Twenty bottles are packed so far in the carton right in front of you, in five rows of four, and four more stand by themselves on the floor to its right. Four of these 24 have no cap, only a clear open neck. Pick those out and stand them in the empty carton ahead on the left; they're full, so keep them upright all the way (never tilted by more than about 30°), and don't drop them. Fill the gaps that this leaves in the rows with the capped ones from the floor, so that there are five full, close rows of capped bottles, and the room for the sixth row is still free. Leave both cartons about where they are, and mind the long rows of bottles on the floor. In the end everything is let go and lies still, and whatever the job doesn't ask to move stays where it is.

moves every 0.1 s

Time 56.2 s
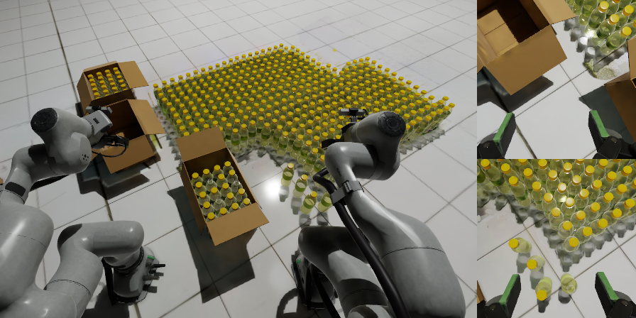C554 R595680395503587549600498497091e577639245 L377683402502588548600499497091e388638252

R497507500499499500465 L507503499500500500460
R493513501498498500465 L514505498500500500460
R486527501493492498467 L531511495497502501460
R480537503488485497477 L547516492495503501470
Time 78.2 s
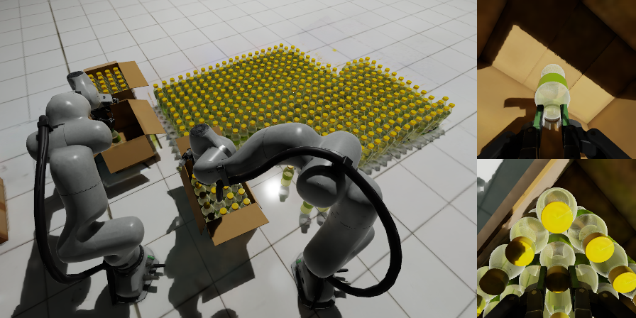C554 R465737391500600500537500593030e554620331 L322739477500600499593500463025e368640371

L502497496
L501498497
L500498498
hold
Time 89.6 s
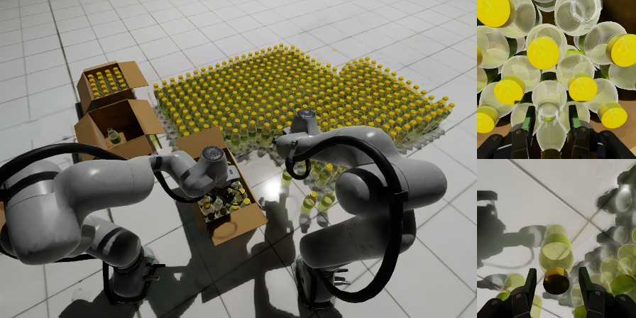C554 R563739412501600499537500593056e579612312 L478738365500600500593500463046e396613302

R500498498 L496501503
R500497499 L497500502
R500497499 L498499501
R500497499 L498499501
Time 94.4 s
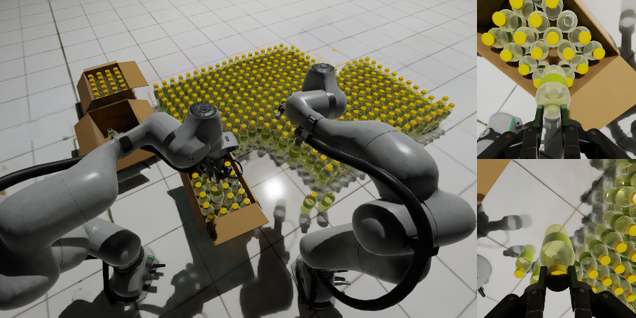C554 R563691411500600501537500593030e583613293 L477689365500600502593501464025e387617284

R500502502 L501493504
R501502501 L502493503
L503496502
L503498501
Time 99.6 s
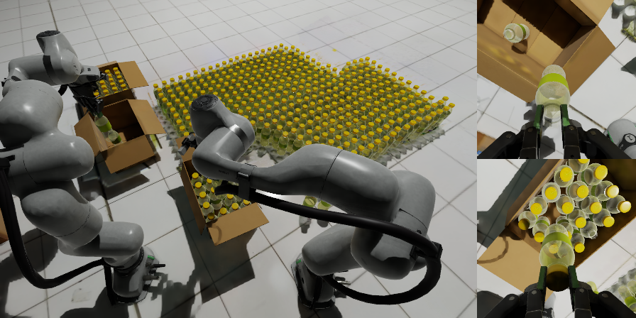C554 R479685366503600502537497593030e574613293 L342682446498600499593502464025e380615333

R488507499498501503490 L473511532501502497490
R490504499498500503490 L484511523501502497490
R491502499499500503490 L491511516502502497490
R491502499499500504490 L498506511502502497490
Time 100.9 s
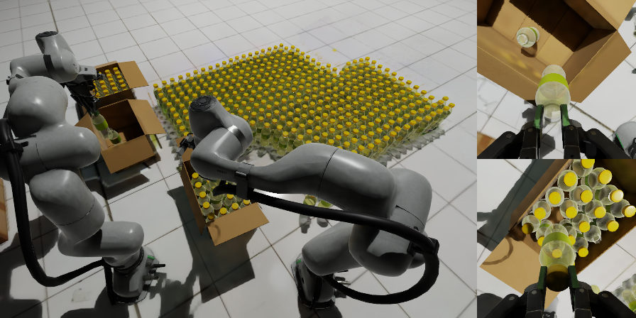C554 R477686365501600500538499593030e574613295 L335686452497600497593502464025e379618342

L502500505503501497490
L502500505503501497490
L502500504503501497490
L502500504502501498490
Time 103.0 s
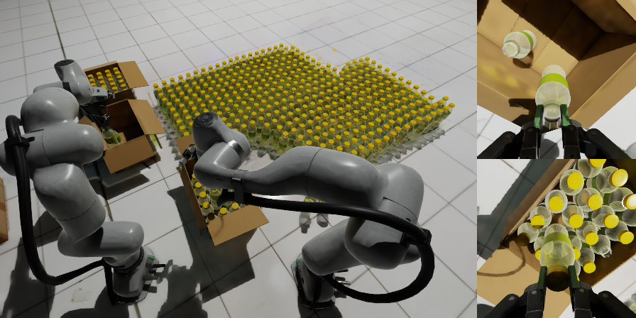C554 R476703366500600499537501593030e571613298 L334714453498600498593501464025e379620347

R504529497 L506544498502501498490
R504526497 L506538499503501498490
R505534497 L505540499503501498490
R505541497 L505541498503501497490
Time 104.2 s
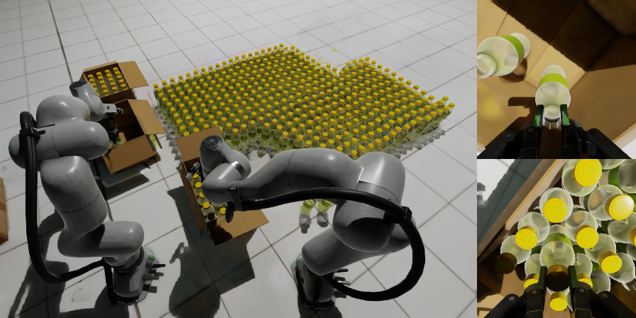C554 R477729366499600497537503593030e567613306 L334737454498600498593501463025e379624354

R501519498503500498490 L505506498502500498490
R502517498503500498490 L505504498502500498490
R502516498503500498490 L506503498502500498490
R502514498503500499490 L506502498502500498490
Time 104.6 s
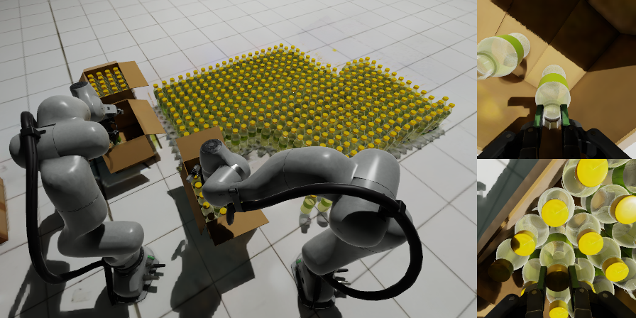C554 R476733366499600497537503593030e565613308 L334737454498600498593501463025e378624354

R502513498503500499490 L506502498502500498490
R502513498503500498490 L505502498502500498490
R502513497503500498490 L505502498502500498490
R502511497503500498490 L505502498502500498490
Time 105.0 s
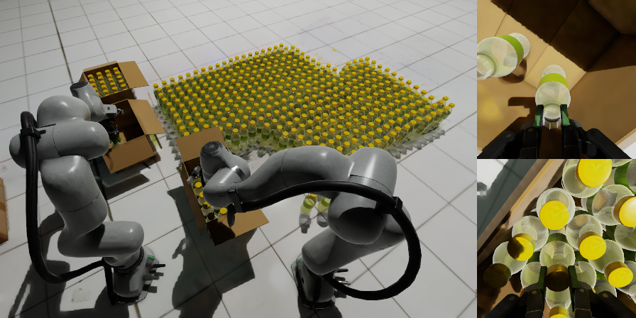C554 R476735366499600497538503593030e565613309 L334737454498600498593501463025e378624354

R502509497503500498490 L505502498502500498490
R503506498503500499490 L505502498502500498490
R503505498503500499490 L505502498502500498490
R503504498503500499490 L504501497
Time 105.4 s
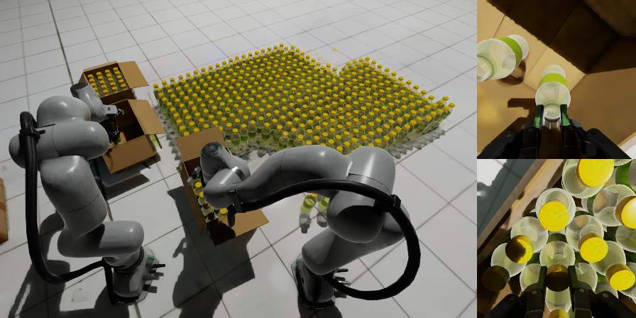C554 R476736366499600497538503593030e564613310 L335738454499600499593500463025e378624354

R503504497503500498490 L503499497
R503504497503500498490 L503498497
R503504497503500498490 L503498497
R503503497503500498490 L503498497
R503503498503500498490 L503498497
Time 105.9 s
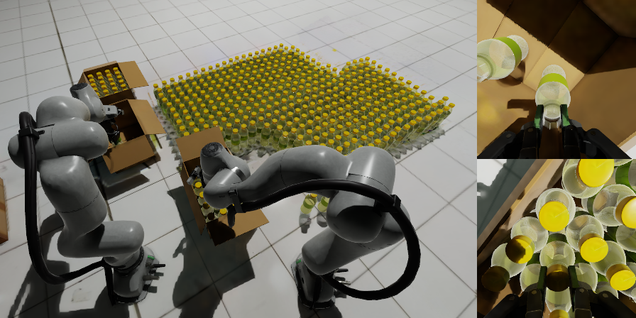C554 R476736366499600498538503592030e564613310 L335738454500600499593500463025e378624354

R503503498503500498490 L502498497
R503503498503499498490 L501498498
R503503498503499498490 L500498499
R503503498503499498490
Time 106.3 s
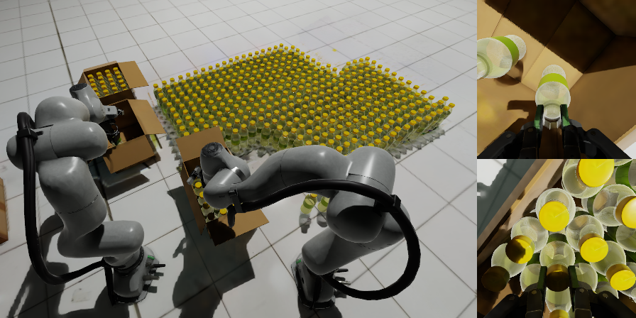C554 R476736366499600498538503592030e564613310 L336738453500600500593500463025e378623353

R503503498503499498490
R503503498503499498490
R503503498
R503503498
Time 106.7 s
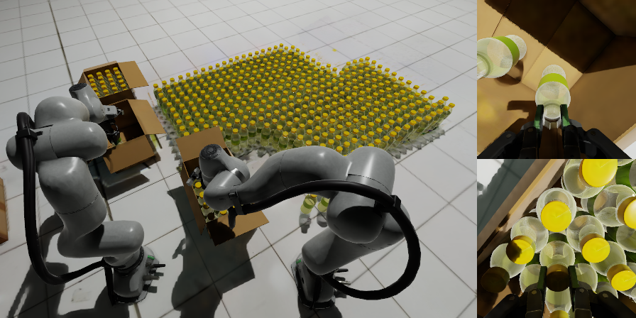C554 R476737366500600500537501593030e564613310 L336738453500600500593500463025e378623353

R503502499
R503501500
R503500500
R503499501
R502499501
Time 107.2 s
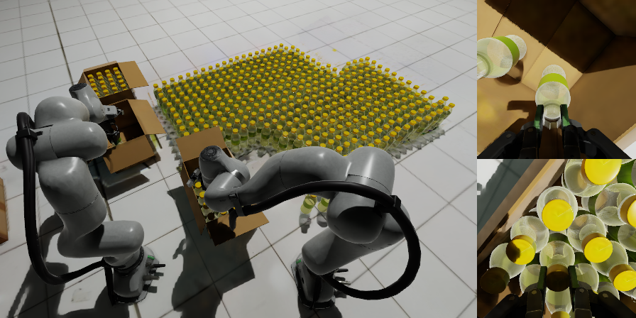C554 R476737365500600500537500593030e564613310 L336738453500600500593500463025e378623353

R502499501500501500516 L499500501500500500518
R502499501500501500516 L499500501500500500518
R502499501500501500516 L499500501500500500518
R503499500500500500510 L499501500500500500509
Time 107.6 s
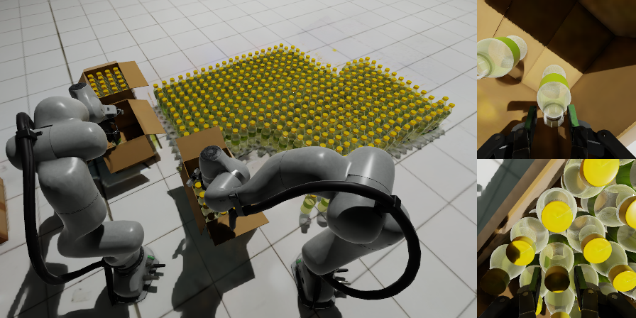C554 R476737366500600500538500593045e564613310 L336737453500600500593500463043e378623352

R503500500 L500503500
R504500499 L500504500
R504500499 L500504500
R504500499 L500504500
R504500499 L500504500
R504500499 L500504500
R504500499 L500504500
R504500499 L500504500
R504492499 L500495500
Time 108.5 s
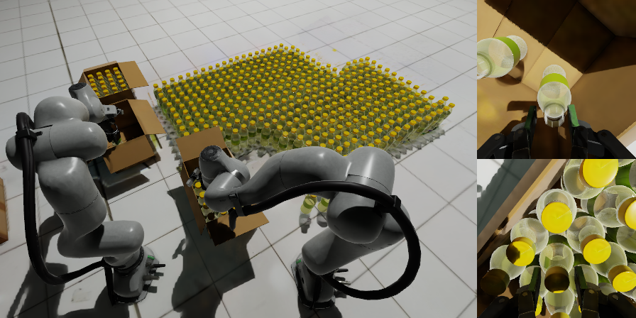C554 R476737366499600501538500593046e564613309 L336737453500600500593500463043e378623352

R504485499 L500486500
R504471499 L500469500
R504460497 L500454499
R509453496 L500438497499501500500
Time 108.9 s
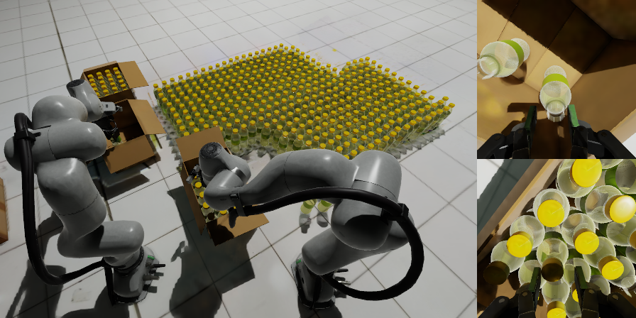C554 R477731367500600503538497592046e567613305 L336731455501600501593500463043e378622350

R514452495497499500500 L500428495
R529461494496497500500 L509432488498503501500
R541470493496495500500 L519440482498505501500
R550480492496494500500 L541455472497507502500
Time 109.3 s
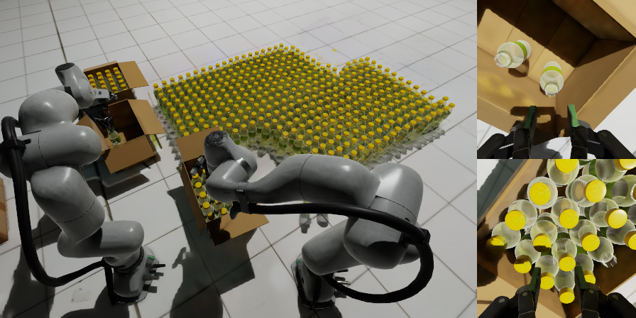C554 R485719369501600503536497593046e572613296 L339713454502600502591500459043e379618343

R555488490496494501500 L560467464497509502500
R557493488497493501500 L575479457497510502500
R558495487497493501500 L583486451498510502500
R557496486497493502500 L583492447498509502500
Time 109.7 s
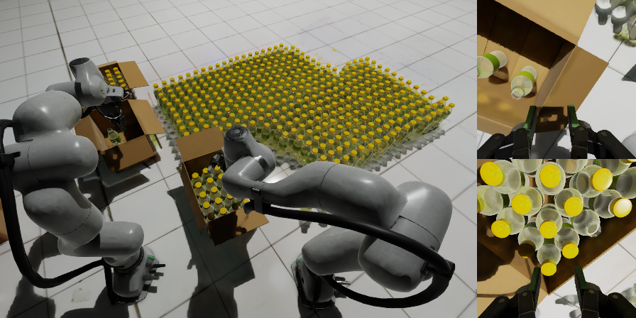C554 R501717371502600503531497595046e579614286 L361706448502600501585499448043e382614332

R557497486497493502500 L581495445498509502500
R556498487497493502500 L578497445499509503500
R555499487497492502500 L577498447500509503500
R555499488497492502500 L576498448500509503500
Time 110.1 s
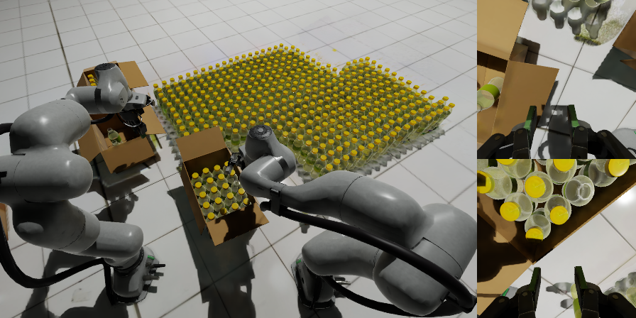C554 R518717371501600502526498596046e587618277 L388706436502600499578498437043e385612320

R556499490498492502500 L575498451501509503500
R558499492498492501500 L575498453501508502500
R560499494499492500500 L575498454501508502500
R561499495499493500500 L576498455501508501500
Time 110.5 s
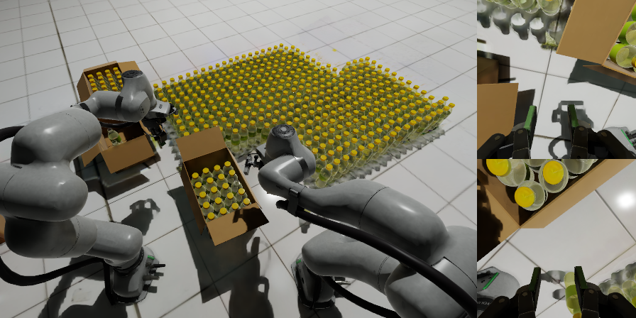C554 R534717371500600501520499598046e593622269 L413706425500600499570499428043e387612311

R561499495499493500500 L578498456501508500500
R560499495499493500500 L578498457501508500500
R560499495499492500500 L578497458501508500500
R559500495499492500500 L578497459501508500500
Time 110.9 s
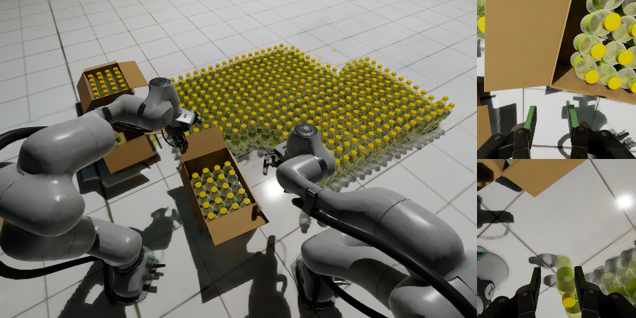C554 R551717372500600501514499599046e596627262 L438706413500600499560499420043e388612308

R559502495499492500500 L579497460501508500500
R558504495499493501500 L580497463501508500500
R558506495498493501500 L582497465501508499500
R555510495498494501500 L584501468500508499500
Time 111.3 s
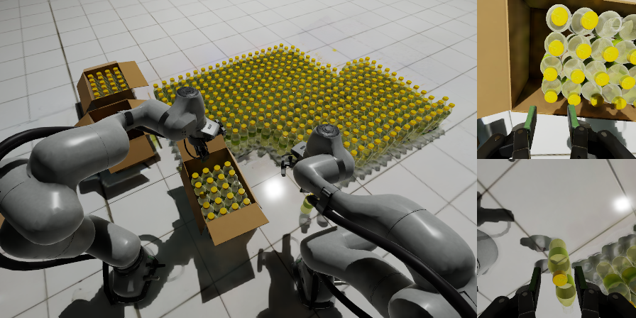C554 R568718373500600502509498600046e596631256 L462706401499600500550501413043e391612308

R552513495498494500500 L585505469499508499500
R542517496498495500500 L580513472499507500500
R533519497499496500500 L576519475499506500500
R521519499 L562527482499504500500
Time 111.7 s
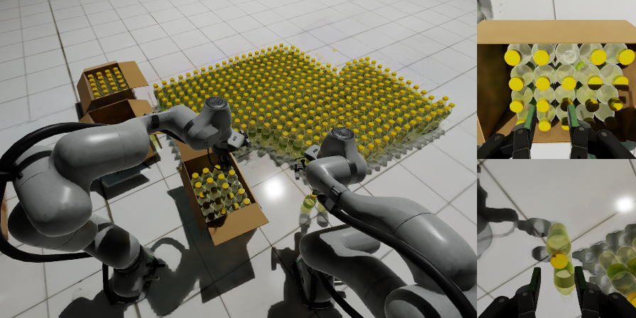C554 R580723372501600500505500600046e594632255 L485710391501600500541499409043e397613315

R514518501 L551532488500502501500
R508513502 L535534496
R506508503 L525534500
R505504503 L516527503
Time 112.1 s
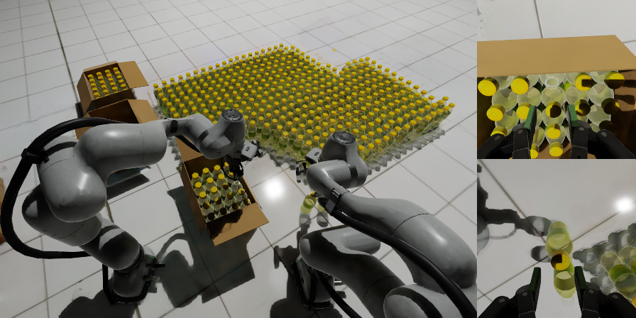C554 R581726371501600500504500600046e594632254 L495720388500600498538498407043e402614323

R505503504 L510520504
R506502504 L507510504502498500500
R506502504 L505503503503498500500
R506503503 L503499503503498500500
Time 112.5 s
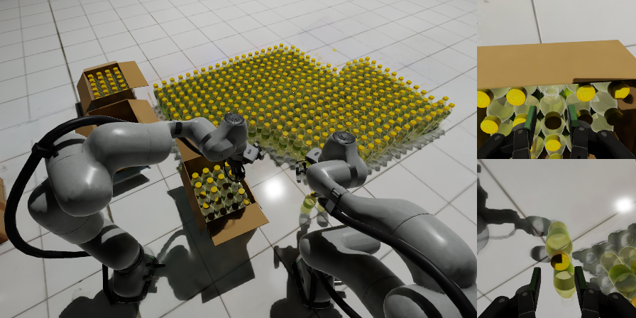C554 R581726371501600500504500600046e594632254 L496724389501600498538497407043e404615326

R506503503 L502498502503498501500
R505503503 L502498502503498501500
R505502503 L502498502503498501500
R505502503 L502498502502498501500
R505502503 L501498502502498501500
R505502503 L501498502502498501500
R505502503 L501498502502498501500
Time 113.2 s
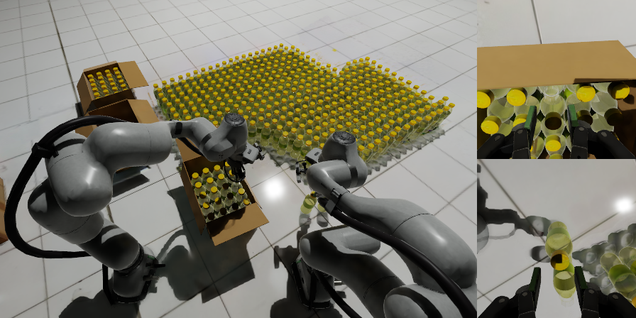C554 R582726371501600501504499600046e594632255 L496724389501600498537498407043e404615326

R505502503 L501498502502498501500
R504502503 L501498502502498501500
R503501502 L502498502502498501500
R502500502 L502498502
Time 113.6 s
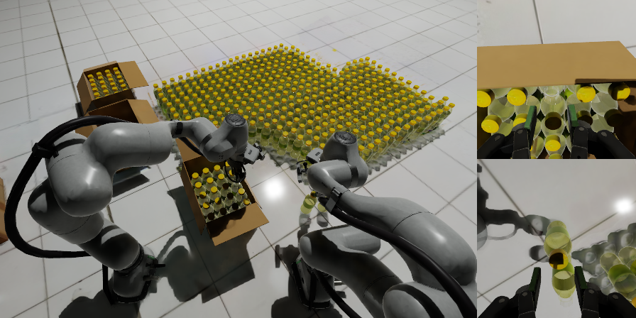C554 R583727372500600500504500600046e594631255 L497724389500600499538499408043e404615326

L501499502
L500499502
L499500503
L499500503
L500500502
L500500502
L500500502
L500500502
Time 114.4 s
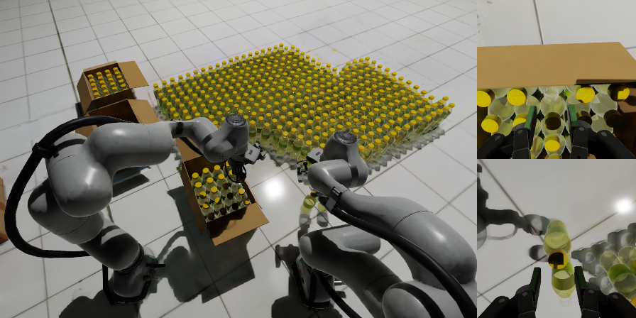C554 R583727372500600500503500600046e593631256 L497724389500600499539500408043e405615326

L500500502
L500500502
hold
hold
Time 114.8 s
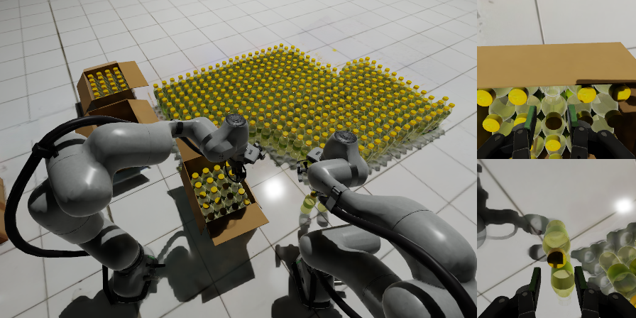C554 R583726372500600500504500600046e593630256 L497724389500600500539500408043e405615326

hold
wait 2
R500506499500500500510 L500507500
R501512499500500500510 L501513500
R501518499500500500508 L501521500
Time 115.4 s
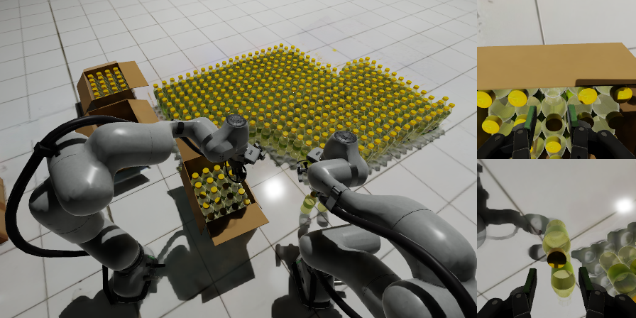C554 R583727373500600500504500600056e593630257 L497725389500600500539500408043e405615327

R500523499 L501525500
R500522499 L500524499
R499521499 L498522499
R499518499 L497518499
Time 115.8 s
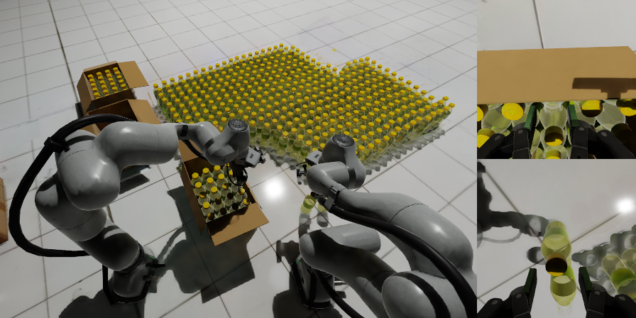C554 R583732373500600500503500600056e593628259 L498732390499600499539499408043e407617330

R499517499 L497514499
R499515498 L497512499
R499514498 L497511498
R499513498 L497511498
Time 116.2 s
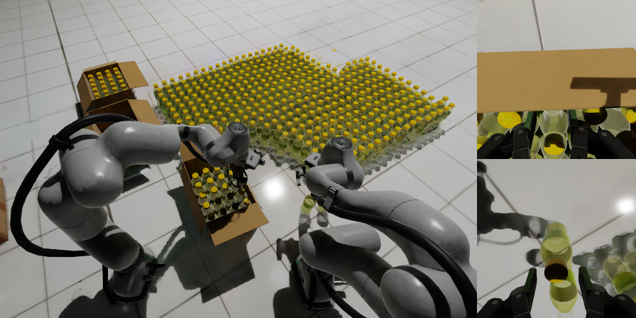C554 R583735373500600499503501600056e593626261 L498735390499600499539499408043e408617332

R499513498e505499503 L496511498
R499511498e506500502 L496509498
R498509498 L496506499
R496506499 L496503499
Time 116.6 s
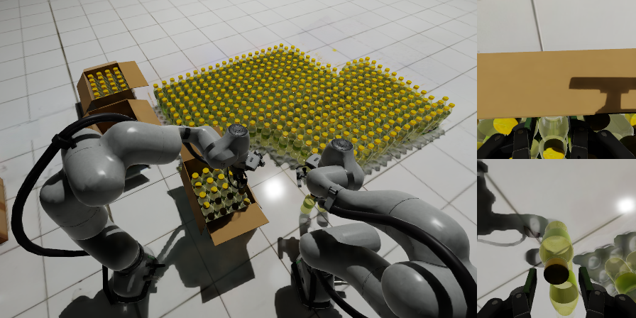C554 R585737373501600499503501600056e593626262 L498738389499600499539499408043e409618333

R494505499 L496502499
R494504499 L497501499
R494504499 L497501499
R494504499 L497501498
R494504499 L497501498
R494504499 L496501499
